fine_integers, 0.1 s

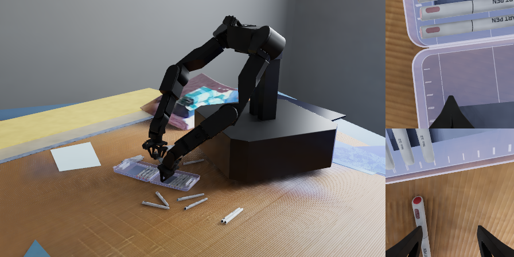R 451 -132 38, 6 0 -100, 56 -83 3, 59. L 483 96 15, 30 -31 -90, -79 -61 -6, 0. Camera 908 1682 881, -32 -88 -34, -94 35 0
45097,-13192,3810,29844,9231,896,5919,48287,9601,1544,26220,-13091,6322,0

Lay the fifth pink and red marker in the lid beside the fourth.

41713,-13737,3326,30269,9463,2064,6046,47712,9801,1039,26403,-13044,5888,0
